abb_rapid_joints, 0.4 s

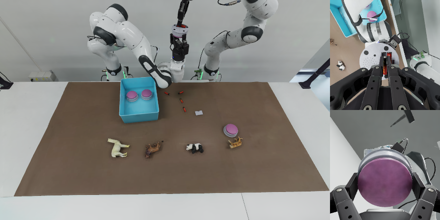R joints 17 34 44 -124 144 35 -146, 259 76 478, 3 -5 100, 86 51 0, 79. L joints 33 48 -137 -89 35 65 17, 245 74 512, -5 -16 -99, -96 29 0, 10. Camera 1052 -27 891, -58 3 -81, 2 100 2
T_ROB_R: MoveAbsJ [17.3,33.9,43.6,-123.9,143.9,34.8,-146.3], vmax, fine, tool0;
T_ROB_R: g_MoveTo 79.2;
T_ROB_L: MoveAbsJ [33.0,48.3,-137.2,-88.8,34.7,65.2,17.5], vmax, fine, tool0;
T_ROB_L: g_MoveTo 9.6;

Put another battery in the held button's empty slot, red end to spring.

T_ROB_R: MoveAbsJ [17.2,33.9,43.7,-123.6,143.9,34.6,-146.3], vmax, fine, tool0;
T_ROB_R: g_MoveTo 39.5;
T_ROB_L: MoveAbsJ [33.2,48.5,-137.2,-89.3,35.1,65.1,17.2], vmax, fine, tool0;
T_ROB_L: g_MoveTo 0.0;
